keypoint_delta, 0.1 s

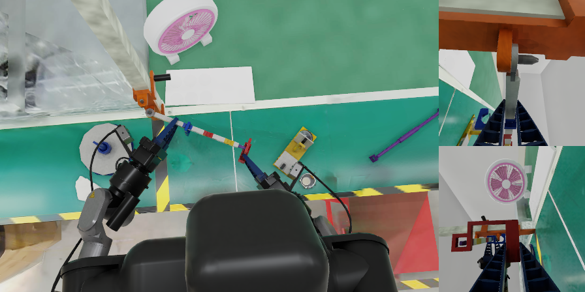R 74 1039 140, -63 2 78, -1 100 -3, 19. L -117 965 227, 57 1 82, -7 -100 6, 14. Camera 1147, 0 99 17, 100 0 0

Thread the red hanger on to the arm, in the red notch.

R496500501498518498498481499 L500500500501514499500486500
